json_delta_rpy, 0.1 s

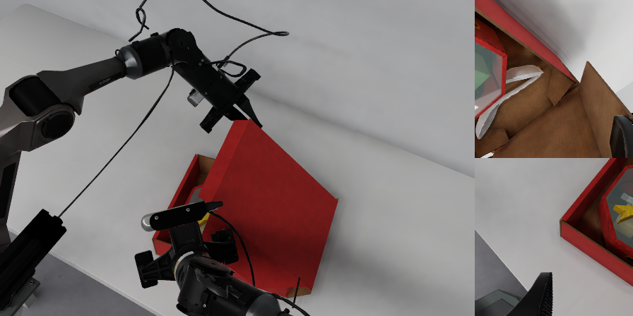R 134 -24 186, 46 49 -74, 71 -70 -1, 99. L 434 -4 177, 14 -68 -72, 80 -35 48, 2. Camera -201 -297 984, 54 28 -79, 46 -89 0

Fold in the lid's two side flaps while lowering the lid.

{"right": {"position": {"x": 2.1, "y": 3.7, "z": -0.3}, "rotation": {"roll": 0.0, "pitch": 0.0, "yaw": -0.8}}, "left": {"position": {"x": -3.3, "y": 2.3, "z": 0.2}, "rotation": {"roll": -0.2, "pitch": 2.7, "yaw": 2.5}, "grip": 0.00}}
